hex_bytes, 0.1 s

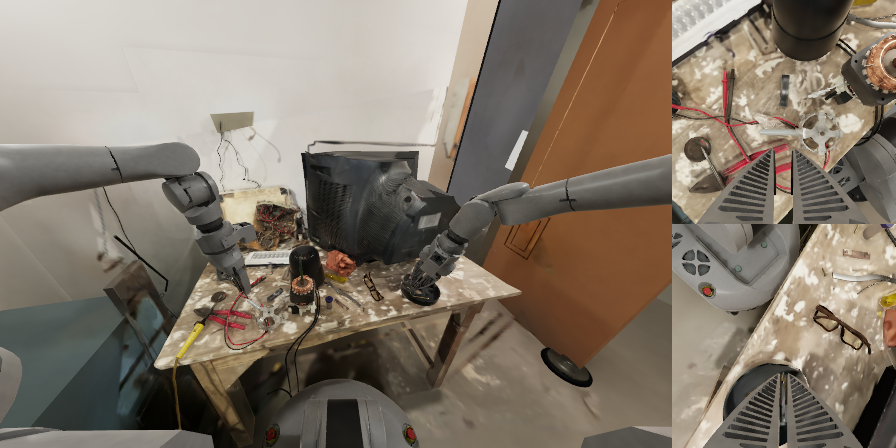R 289 507 520, -20 95 22, -67 -30 68, 5. L -287 461 451, 7 99 12, 85 0 -53, 19. Base. Camera 589, 0 45 89, 100 -1 0

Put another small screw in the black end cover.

7A77FD85E7E4803815FE4800800800800800800D6E800800800
